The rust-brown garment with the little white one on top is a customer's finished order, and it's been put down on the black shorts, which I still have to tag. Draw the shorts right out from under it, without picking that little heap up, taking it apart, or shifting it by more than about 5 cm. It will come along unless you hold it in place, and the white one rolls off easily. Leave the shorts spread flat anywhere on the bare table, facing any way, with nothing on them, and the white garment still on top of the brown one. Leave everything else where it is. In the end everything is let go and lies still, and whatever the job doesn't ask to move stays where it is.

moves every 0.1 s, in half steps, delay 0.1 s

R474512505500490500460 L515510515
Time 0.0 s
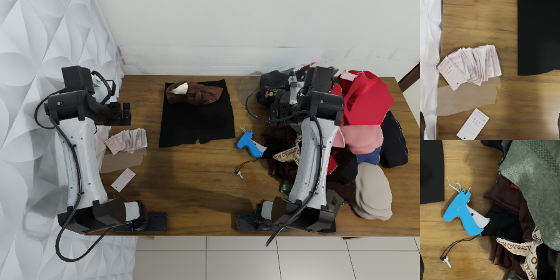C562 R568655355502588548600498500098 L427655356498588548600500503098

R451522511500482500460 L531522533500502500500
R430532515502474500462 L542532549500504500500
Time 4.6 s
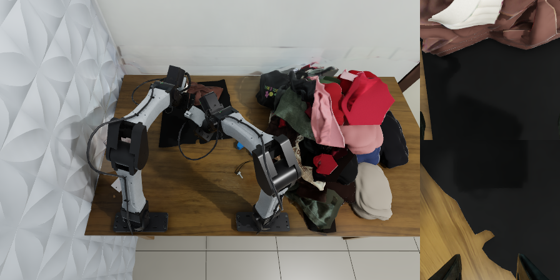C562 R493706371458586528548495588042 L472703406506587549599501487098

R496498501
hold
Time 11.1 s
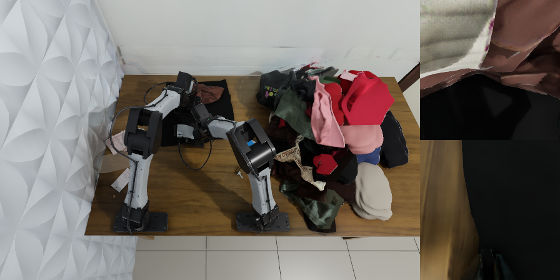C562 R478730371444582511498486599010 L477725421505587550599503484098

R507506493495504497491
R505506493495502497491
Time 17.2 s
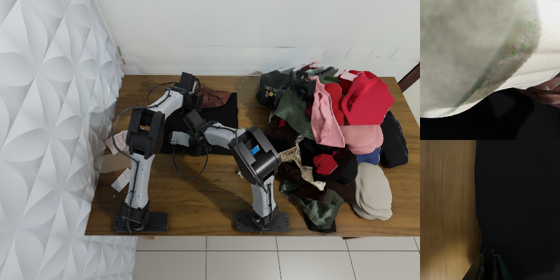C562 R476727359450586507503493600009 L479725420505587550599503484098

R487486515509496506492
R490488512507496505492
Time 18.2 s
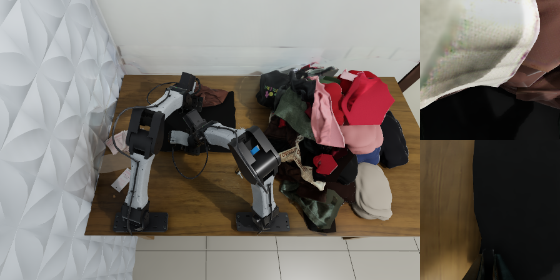C562 R474725360447584509500490599009 L479725421505587550599503484098

hold
hold
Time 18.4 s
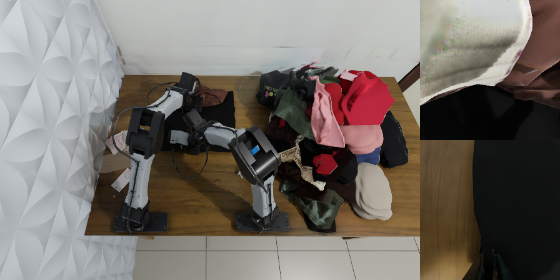C562 R474725360447584509500490599009 L479725421505587550599503484098

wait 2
R500500490
R500500478500498498492
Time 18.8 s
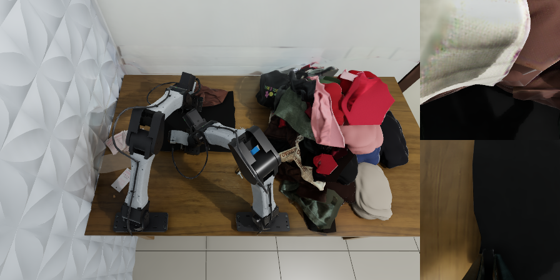C562 R474725360446584509500489599009 L479725421505587550599503484098

R498502456
R497510433497494496493
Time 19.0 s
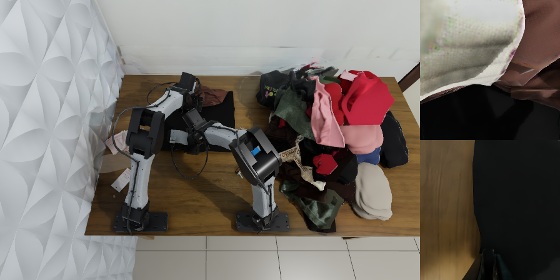C562 R473723360446583511500487599009 L479725421505587550599503484098

R497520411493494497493
R499524398491494496492
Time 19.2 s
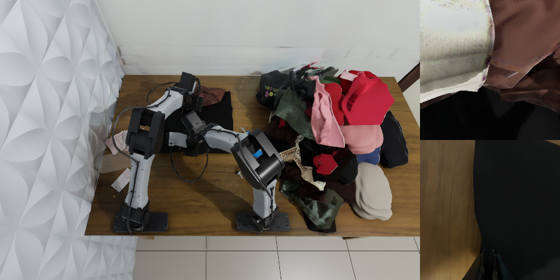C562 R472721355444582512496484599009 L479725420505587550599503484098

R504528393487496494492
R506528395486498492492
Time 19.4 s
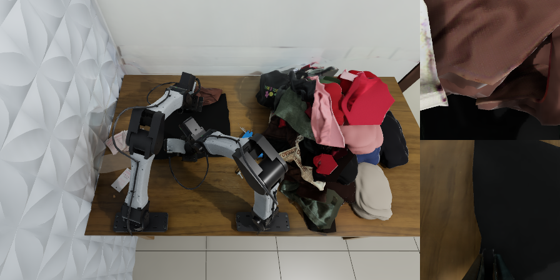C562 R470721347443582510492483598009 L479725420505587549599503484098

R509530398486502490492
R514532402486504490492
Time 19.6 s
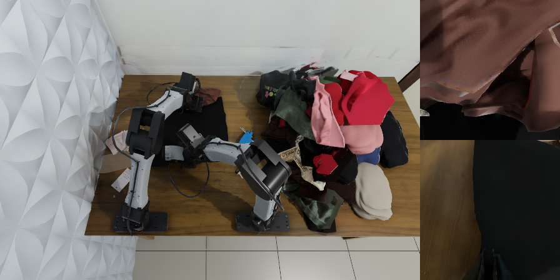C562 R469721341442581509489482598009 L479725420506587549599503484098

R518534425486508488492
R520536435486510488492
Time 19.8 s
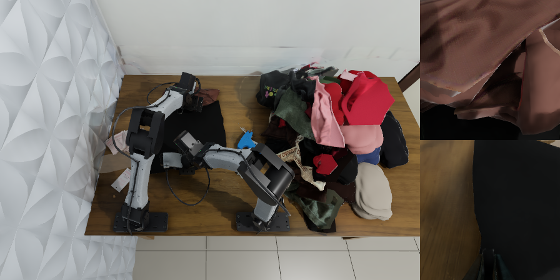C562 R468721333442581506486483598009 L480725420506587549599503484098

R520534447488512488492
R523536449488512488492
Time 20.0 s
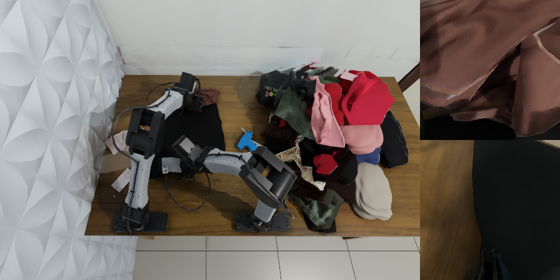C562 R467721330442581505486483598009 L480725420506587549599502484098

R524534457488514488492
R527534468490516488492
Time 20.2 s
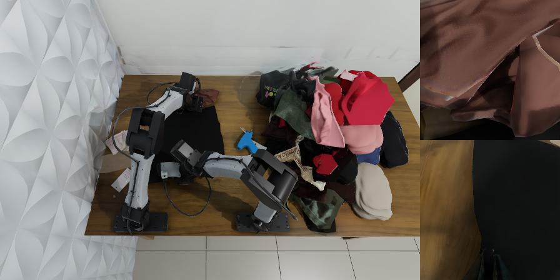C562 R466721325441581504484484597009 L480725420506587549599502484098

R528534476491516487492
R528534478491516487492
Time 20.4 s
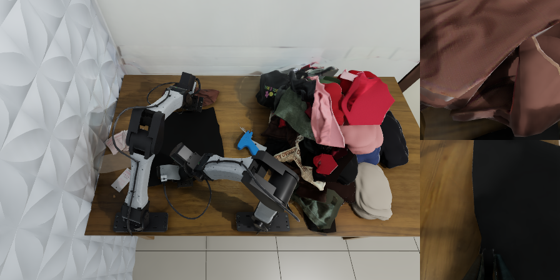C562 R466721323441581503484485597009 L480725420506587549599502484098

R529534482491516485492
R530534486493518485492
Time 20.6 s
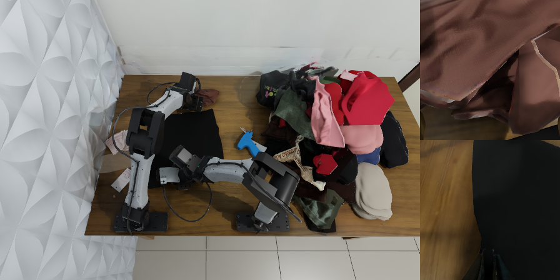C562 R466722321441581502483485597009 L480725420506587549599502484098

R530534486493518485492
R532536488493518485492
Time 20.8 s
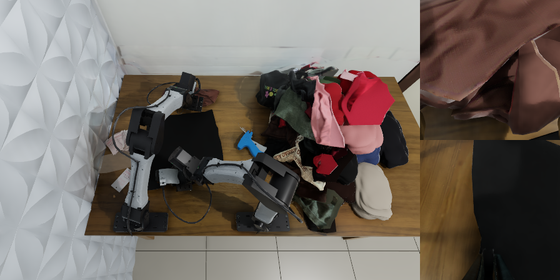C562 R465722320441581502483485597009 L480725420506587549599502484098

R534536496493518485492
R533534502493518485492
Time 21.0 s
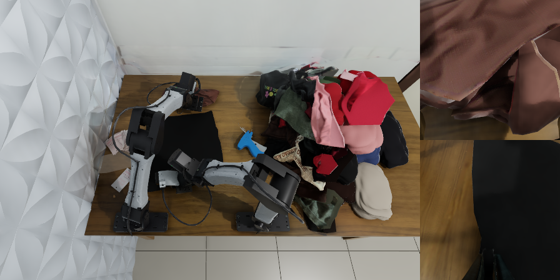C562 R465722318441581502483486597009 L480725420506587549599502484098

R534534506495518487492
R534534506495518485492
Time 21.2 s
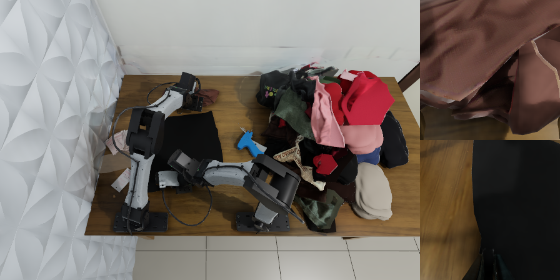C562 R465722318441581502483486597009 L480725420506587549599502484098

R534534506495518485492
R534534506495518485492
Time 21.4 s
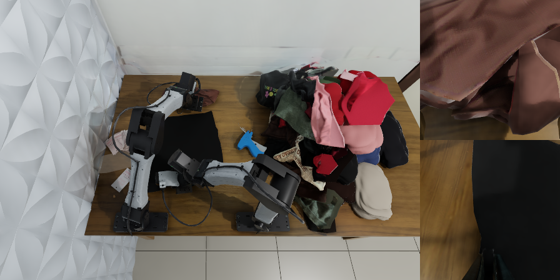C562 R466722318441581502484485598009 L480725420506587549599502484098

R531532504493516487492
R525524505496514489492
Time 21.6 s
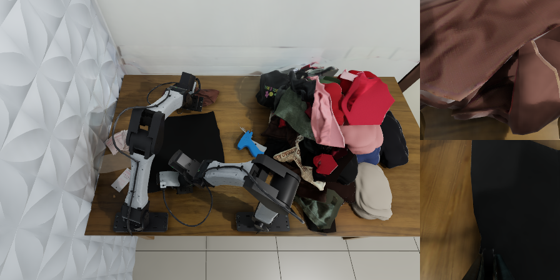C562 R467724318443582503486487598009 L480725420506587549599502484098

R517516505497510493492
R511510502497506494492
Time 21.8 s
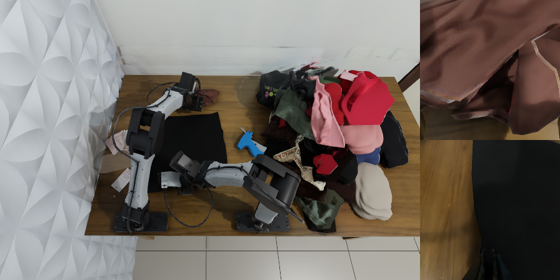C562 R468725319444583504489487599009 L480725420506587549599502484098

R508508500
R506506499
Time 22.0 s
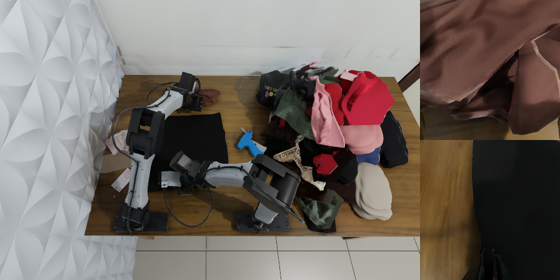C562 R469725319445584505490488599009 L480725420506587549599502484098

R504506497
R502504498
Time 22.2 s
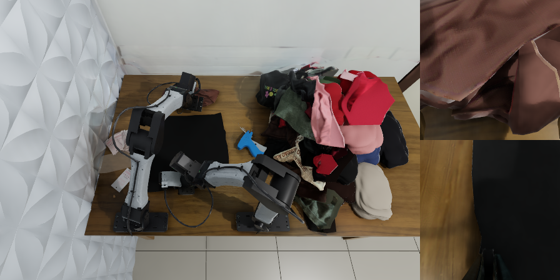C562 R469725319446584504490488599009 L480725420506587549599502484098

hold
hold
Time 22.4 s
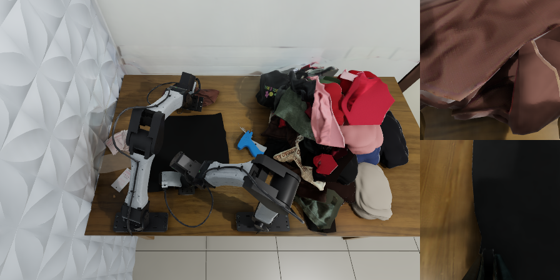C562 R469725319446584504490489599009 L480725420506587549599502484098

hold
R500502498500498500540 L498500490
R500500498500498500540 L497500482
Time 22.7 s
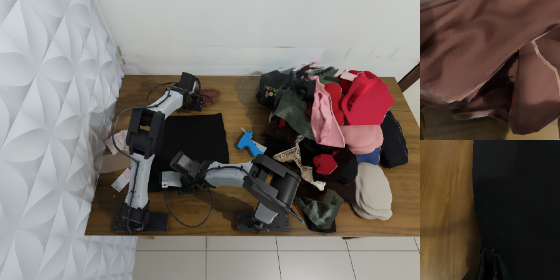C562 R469725318446584504490489599020 L480725420506587550599502484098

R509476502500506500529 L496492468
R517452505498514500500 L496476458
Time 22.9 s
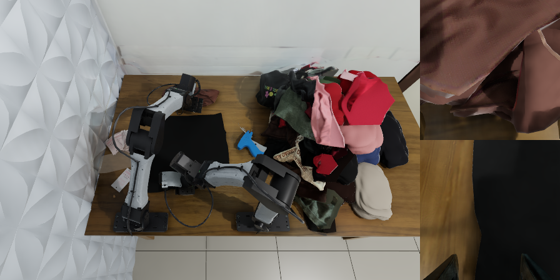C562 R470726318447585504490489599048 L478729418504588547599504484098

R531428514498524502500 L495446464506502497500
R540410527499530504500 L497426474509502496500
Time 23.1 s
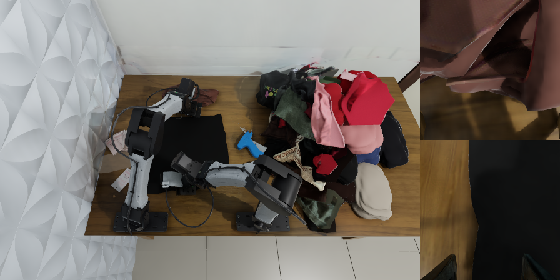C562 R472723318448585505494491599049 L477730414504589545599504484098

R545410532499532504500 L499422482509500494500
R563412541496538503500 L483416475507500495500
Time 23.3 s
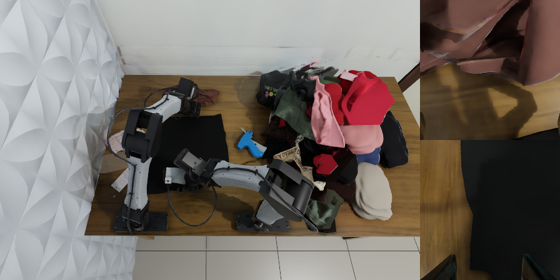C562 R476716321447585509503491600049 L477724413505588548599504484098

R580412544494542501500 L467410464
R586420543496540501500 L456410464
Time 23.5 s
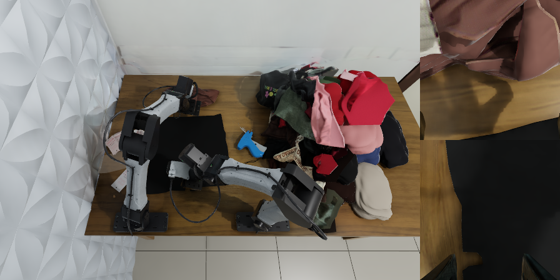C562 R482711324449585513513493599049 L476720411505587549599504484098

R578428538496536501500 L450412471
R571440531496532501500 L450426475
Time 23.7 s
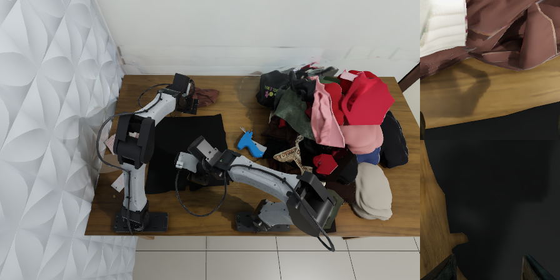C562 R489705328450584518524493597049 L472712410504586551599504486098

R571444533496530499500 L454438472495502497500
R570442534496530501500 L458438473495504495500
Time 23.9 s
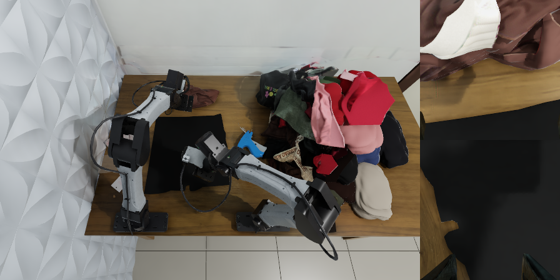C562 R495702330453586521533495594049 L467709409503586551599504487098

R568440534498528502500 L459432477497504494500
R567442532499526504500 L458420484499504494500
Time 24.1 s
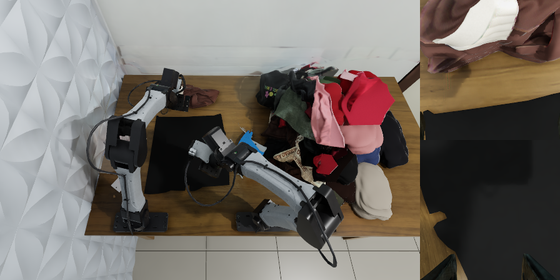C562 R501699334456586524541496591049 L463708408503588548599504487098

R569444530497526505500 L457412490503504493500
R566444528497524505500 L459412489503506493500
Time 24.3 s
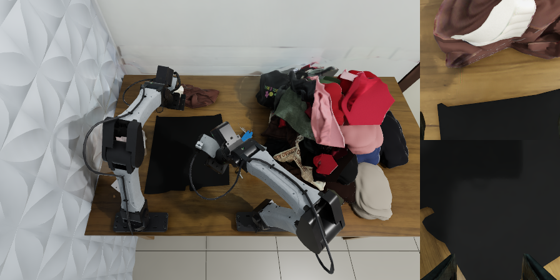C562 R507696337458587527550497587049 L459703408503588548599503488098

R562444527499520506500 L459416487503506493500
R555448524501516506500 L463424487501506494500
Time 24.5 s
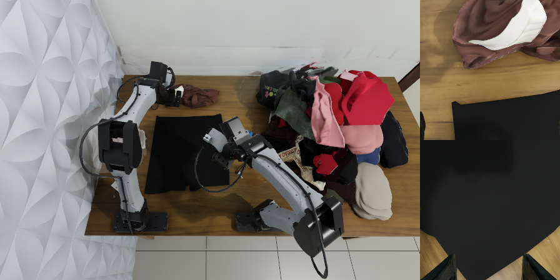C562 R514693341461587529558499582049 L455699408503587549599503488098

R546454520501512506500 L471430487501506494500
R536458516503508506500 L477436486501506494500
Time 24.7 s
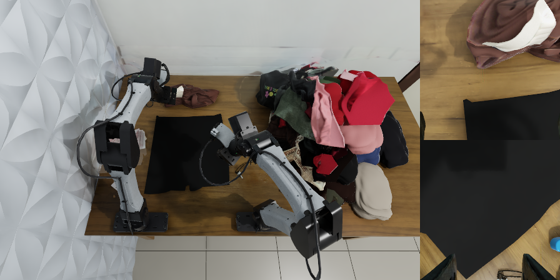C562 R519691343463587531563500577049 L452696408503588548599502489098

R522464510503504504500 L487446486503506493500
R516466509505502503500 L491452485503506493500
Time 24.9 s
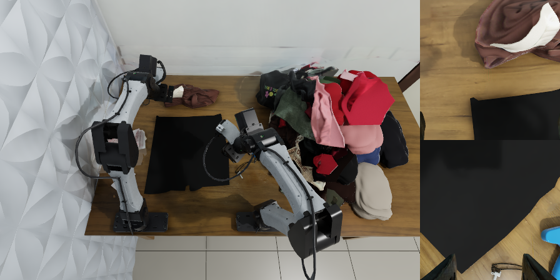C562 R522690344464588532566500575049 L450694408504588548599502489098

R512468508505500503500 L491452487503506495500
R512470512505502505500 L492448489505506495500
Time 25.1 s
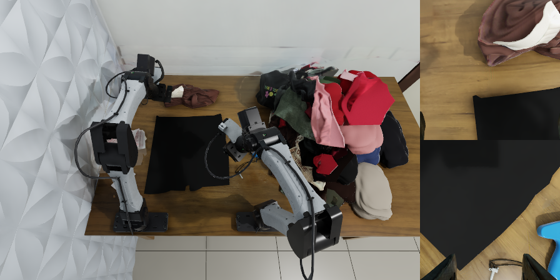C562 R523689344464588532568500574049 L449694408504588547599502488098

R510472510505500505500 L493446493505506495500
R508474511505500503500 L494452491505504495500
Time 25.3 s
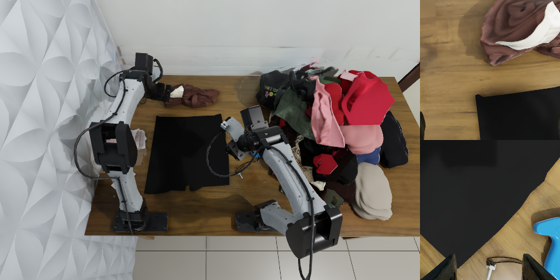C562 R525688345465588533569501572049 L448692408504588547599502488098

R506474511505500503500 L494452491505504493500
R507474513505500503500 L494456491505504493500
